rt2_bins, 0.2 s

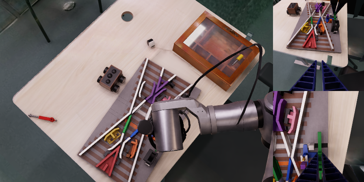R 296 -248 49, 12 -23 -96, -88 -48 0, 10. L 204 55 103, 45 -68 -57, -83 -55 0, 14. Camera 169 -56 1024, 29 -16 -94, -48 -88 0

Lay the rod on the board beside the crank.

0 126 130 127 129 128 128 245 128 128 128 128 128 128 221
